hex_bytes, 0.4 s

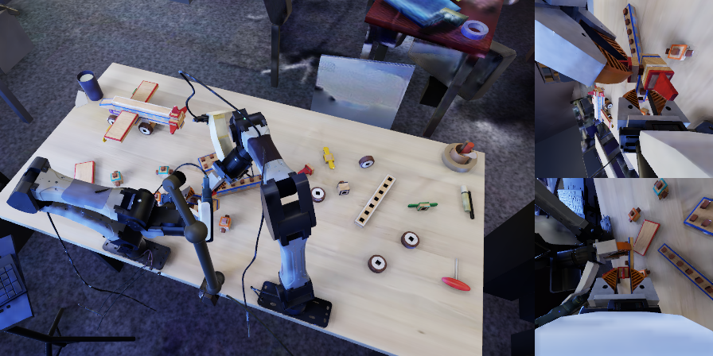R -153 863 500, -62 74 -26, 42 60 68, 30. L -233 926 510, 27 64 72, -6 76 -65, 31. Camera 1037, 0 85 53, 100 0 0

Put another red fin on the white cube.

7DE8018198107DD823FFF7F98078017FA7FB807FFF
